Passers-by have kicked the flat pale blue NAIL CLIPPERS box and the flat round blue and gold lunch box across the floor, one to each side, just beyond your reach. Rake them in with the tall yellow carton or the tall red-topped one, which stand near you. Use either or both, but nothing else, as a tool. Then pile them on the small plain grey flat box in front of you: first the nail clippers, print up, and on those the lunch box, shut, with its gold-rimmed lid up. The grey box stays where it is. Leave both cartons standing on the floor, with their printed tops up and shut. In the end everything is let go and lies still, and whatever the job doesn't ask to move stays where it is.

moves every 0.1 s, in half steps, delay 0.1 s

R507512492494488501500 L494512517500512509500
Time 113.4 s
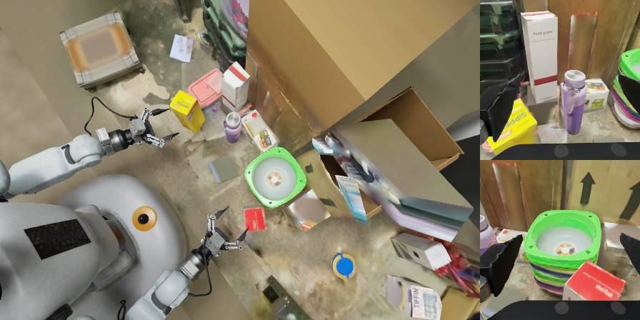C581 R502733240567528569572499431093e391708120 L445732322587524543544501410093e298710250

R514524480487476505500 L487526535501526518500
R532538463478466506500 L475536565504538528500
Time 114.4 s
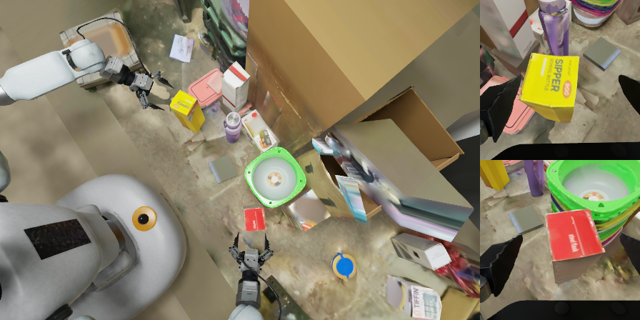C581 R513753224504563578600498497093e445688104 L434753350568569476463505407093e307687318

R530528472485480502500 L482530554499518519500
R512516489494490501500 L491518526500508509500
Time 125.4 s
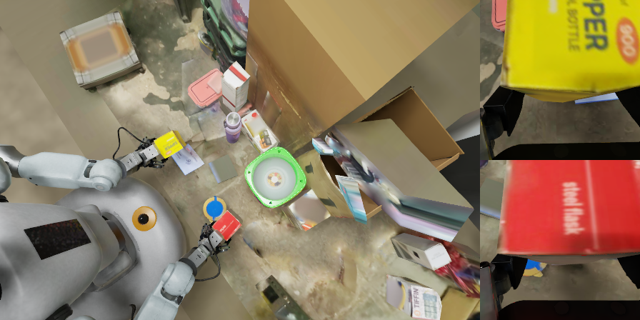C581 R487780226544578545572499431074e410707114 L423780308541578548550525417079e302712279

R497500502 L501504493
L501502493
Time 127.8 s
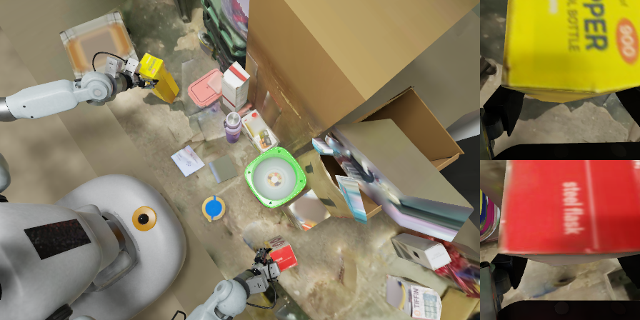C581 R539778198559577525538501407074e434705113 L406776383532580551589494455079e302694309

R508520486 L494530510e507494512
R511508491 L497508515e504486519
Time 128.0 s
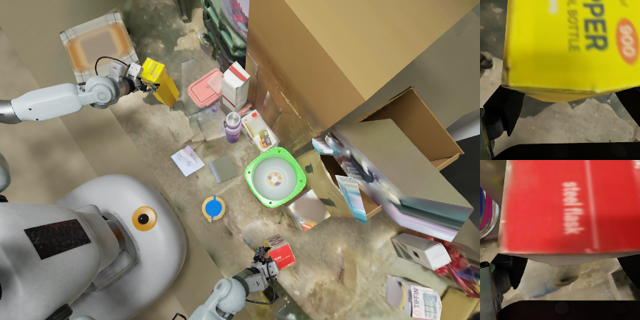C581 R538781198558577524538501407074e438702112 L406781382531581550589494455079e303695309

R510504494e529478490 L494502515
R511500496499502498519e534470488 L498498513503500501514
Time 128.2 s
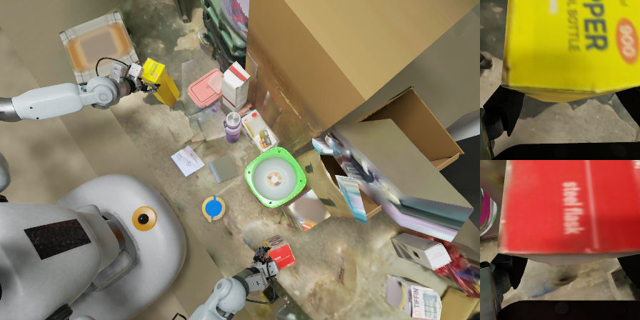C581 R538782198558577525538501407074e439701111 L406783383531581550589494455079e303694310

R513498490497500499519 L498496513503500501514
R509496492499500498516 L497496511503500501512
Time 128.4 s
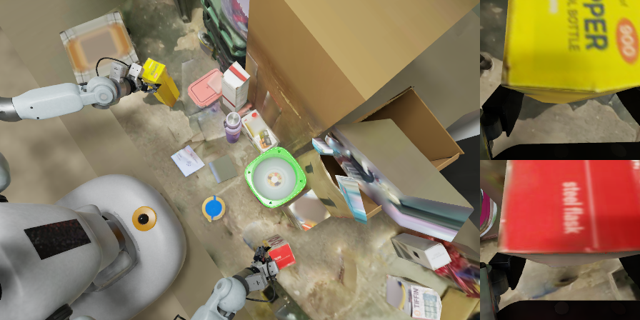C581 R539782198559577524538501407082e442698110 L406783383531580550589494455084e303694310

R506502490497502499506 L494496510503498501505
R506504490 L492496511
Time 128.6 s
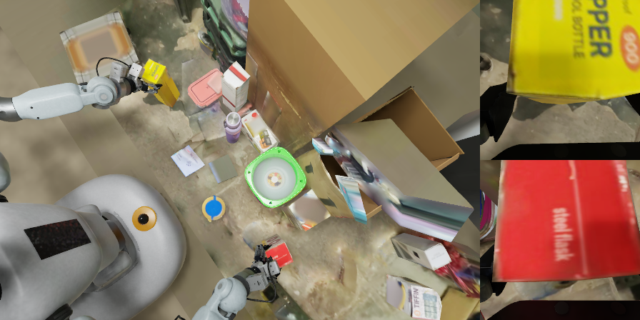C581 R539782198559577525538501408092e443698110 L406783383532580551589494455092e303694310

R504504491 L495498507e499492507
R502502492 L497498506
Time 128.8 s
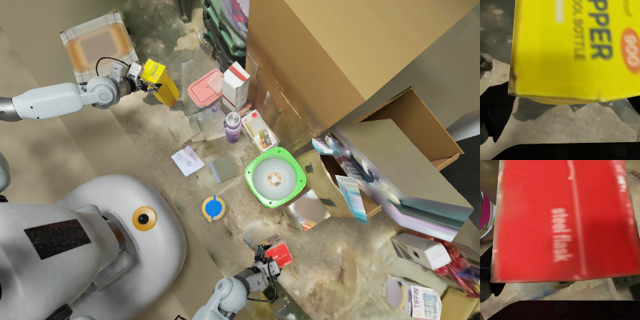C581 R540782198559577524538500407092e443698110 L406782384531580551589494455093e303694311

R503502494
R502502495
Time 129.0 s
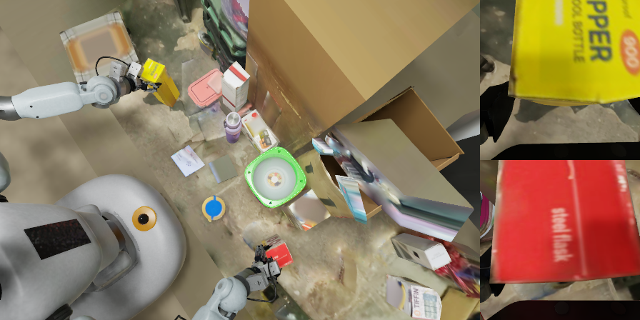C581 R540782198559577524538500407092e443698110 L406782384531580552589494455093e303693311

R501502497
hold
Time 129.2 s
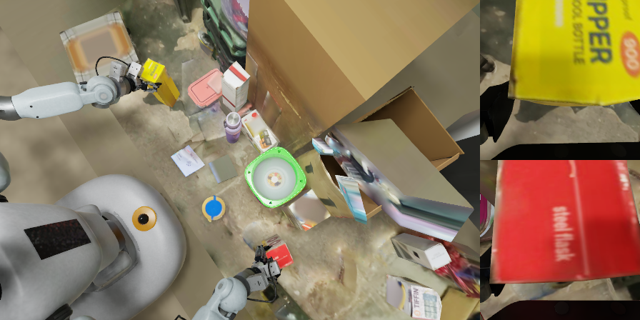C581 R540782197559577523537500407092e443698110 L406782384531580552589495455093e303693311

R488486495 L493484488
R476470490 L486466476
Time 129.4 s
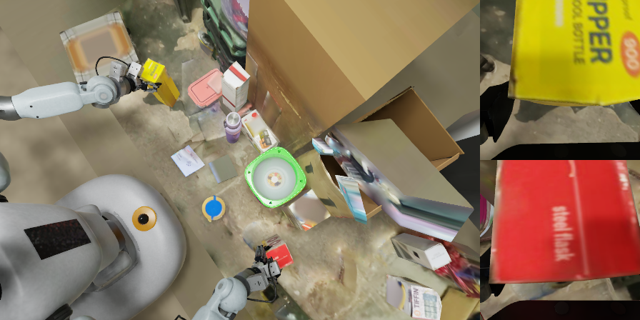C581 R540782197559577523537499407092e442698110 L405782384530580552589495456093e303692311

R457452485e496442456 L480444452
R442442482e493424447 L472432433
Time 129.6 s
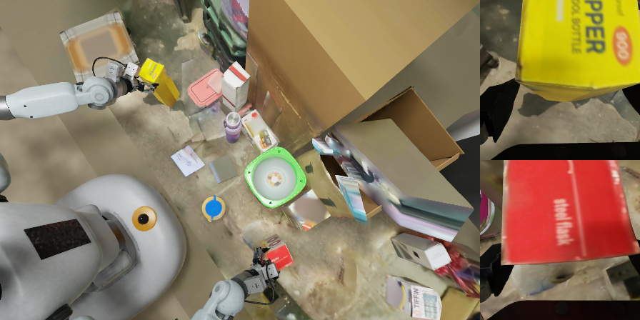C581 R537779195559578523536500407092e441694107 L402778381530580552590495456093e299689311

R421450494500490500500 L483454420499518503500
R405462507500482500500 L498478414500534504500
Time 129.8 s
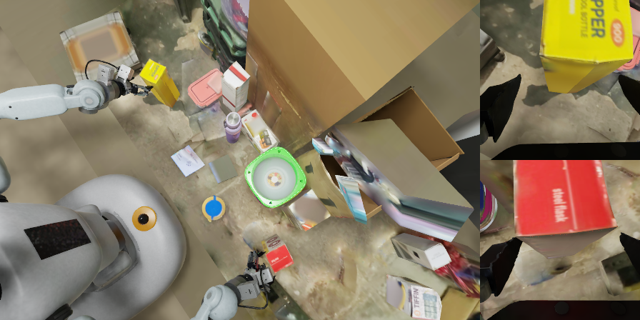C581 R530773193559577523537499407092e441687102 L399772375530580551589495454093e294682310

R406496546500468500492 L511508430501546506488
R415524582498456501492 L521528444499552507488
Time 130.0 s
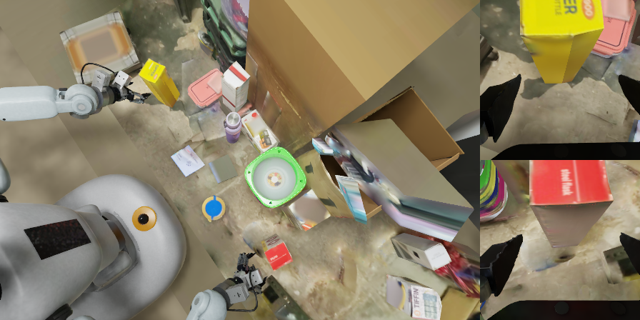C581 R521771194557577527545499410092e440681098 L400771367536581547582497442092e291675311

R420542594497454504483 L519540457500550509482
R426542592497454504487 L516544459501550511488
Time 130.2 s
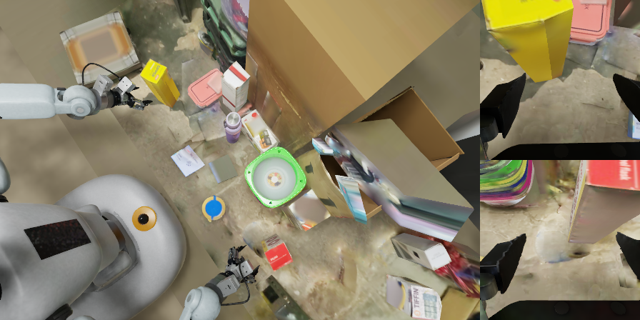C581 R513774203552578535559498419085e442681099 L403774361543581539569499428082e292670315

R426542592497454502482 L519542457500550509484
R428540591498454501487 L521540460500550509488
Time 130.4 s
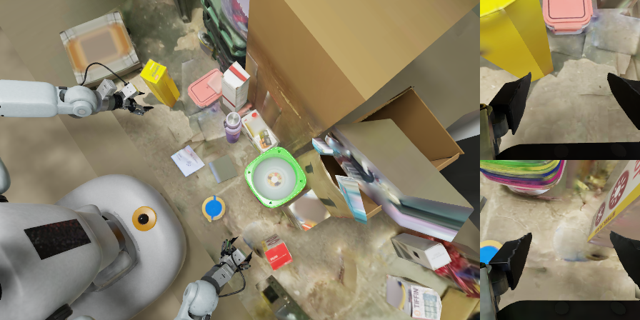C581 R506778212545579543571497430074e445683101 L405778357547583531554501416073e294668318

R424542593499454503482e537536537 L520542459500550509483
R428542591497454502487e541540544 L520540461502550508488
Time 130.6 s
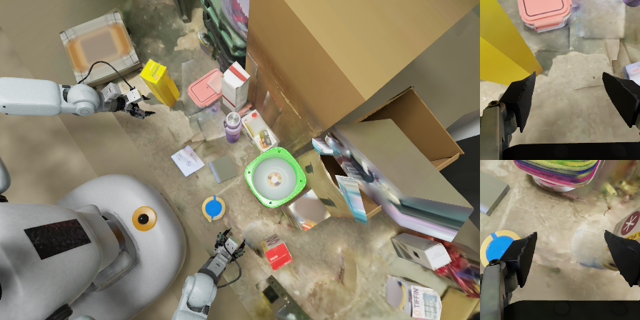C581 R498782222537579549582497443065e448687105 L407782352549584522537503407064e296668320

R426542592497454502482 L520540461500550509484
R427540594497454504487 L521542460500548509489
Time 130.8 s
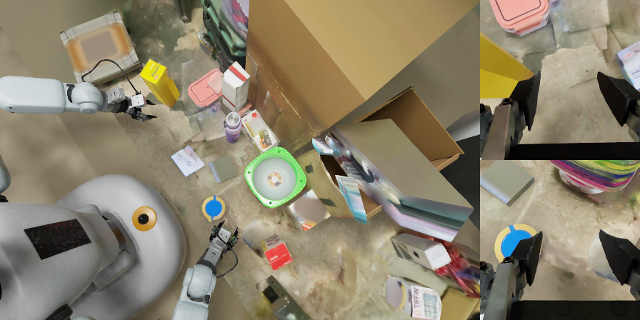C581 R491787231528580553591496458055e452691109 L410786347550586513518505402054e299671321

R426542592497454504482 L525540463502548508484
R430540592498456501487 L523540459500550509488
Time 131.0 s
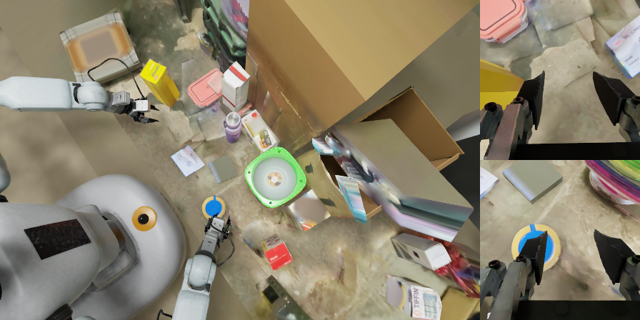C581 R483791240517581556597497474045e456696115 L412790343549587505499506400046e302674322

R428542591498456501482 L523538459500550509483
R428542591497454502488e552536588 L524538461501548506488
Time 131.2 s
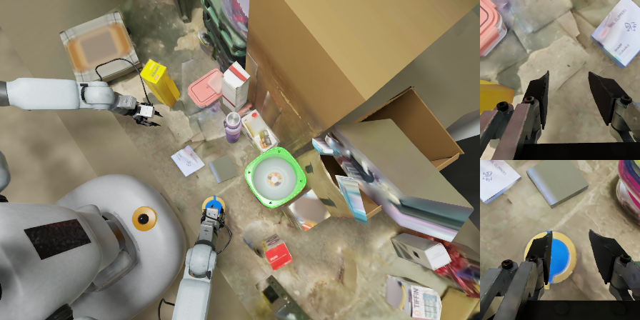C581 R476795250508581557599497490035e459701122 L414795339546589496480506402037e305679323

R429542590497454502482e555532598 L525540458499550507484
R432542591496452500487 L523540459500550509489
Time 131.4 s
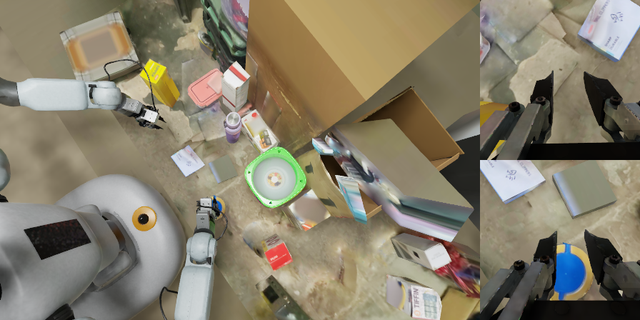C581 R468799259498582557600498507025e464705131 L417799334542590488462505408028e310683324

R429542590497454502485 L525538463502550508484
R430542592498454501491 L523540459500550509489
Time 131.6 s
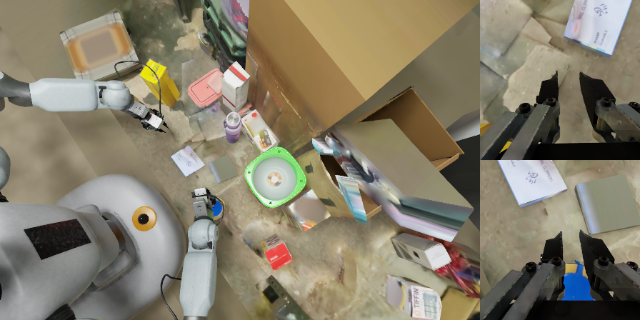C581 R460804268488583554597499524015e468708142 L419802330536591481445504417019e316687326

R439558580497458499495 L524550461500548509492
R447572569497464499500 L524560461502548508500
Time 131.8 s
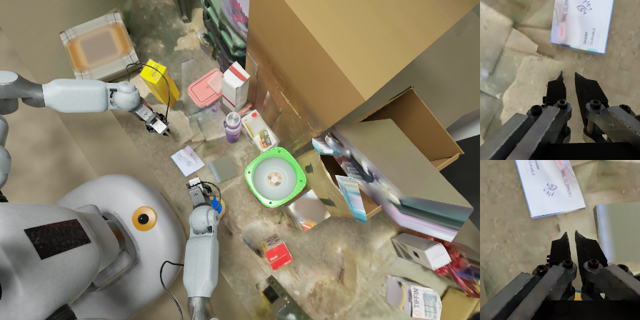C581 R453808277479583551592499540007e471711154 L422807325529592475430503428010e323692327

R466590542496476500500 L514586472501534506500
R482600521496486500500 L507608484500520504500
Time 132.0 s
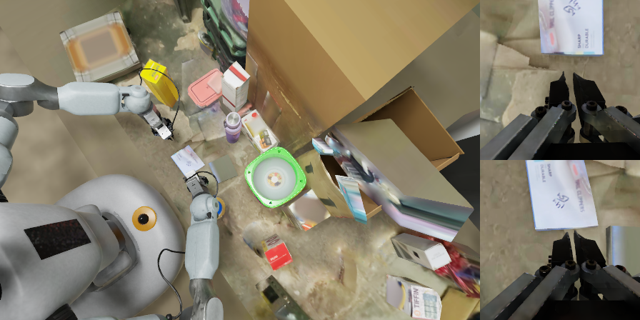C581 R448815284473583549587499550005e471714165 L425814321523593471419502441007e331697326

R497580502497494499500 L493590499500508504500
R500554496 L491558505
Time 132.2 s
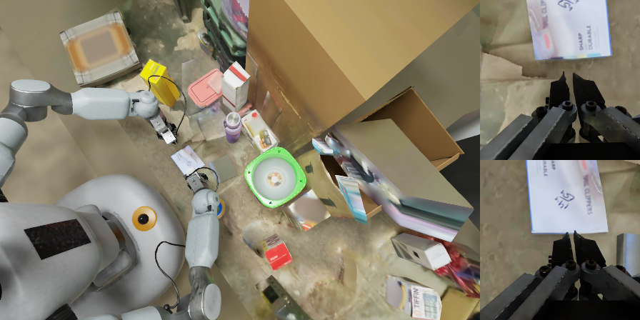C581 R446824286471583547585500553005e469716172 L426824319520593470416501446007e338702324

R500526496 L496526509
R495510498 L497510499
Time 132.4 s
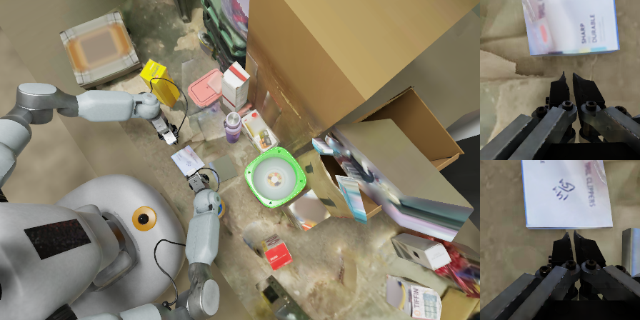C581 R447829286471584546585500553005e468717174 L425829320520593470416500446007e340704323

R496500500
R494500501
